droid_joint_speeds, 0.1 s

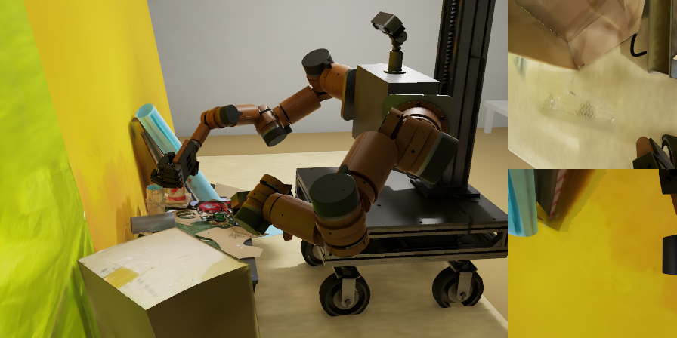R joints 151 -78 53 52 63 -40 55, 741 -242 192, 91 -41 -9, -42 -90 -9, 0, tips -98 -88 132, -87 -96 129, -43 -75 98, -38 -90 41, -19 -109 35. L joints -115 -31 -59 105 -107 -41 -132, 354 256 159, -29 34 -90, 67 -59 -44, 151, tips -96 47 167, -183 207 114, -158 228 109, -37 91 42, -19 109 34. Camera 561 1713 911, -10 -93 -34, -99 10 0

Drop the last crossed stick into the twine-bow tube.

[0.01, -0.02, 0.00, -0.06, 0.02, 0.02, -0.05, 1.00, 0.000, 0.000, 0.000, 0.000, 0.000, 0.000, 0.000, 0.000, 0.000, 0.000, 0.000, 0.000, 0.000, 0.000, 0.000, 0.00, 0.00, 0.00, 0.00, 0.00, 0.00, 0.00, 0.01, 0.000, 0.000, 0.000, 0.000, 0.000, 0.000, 0.000, 0.000, 0.000, 0.000, 0.000, 0.000, 0.000, 0.000, 0.000]
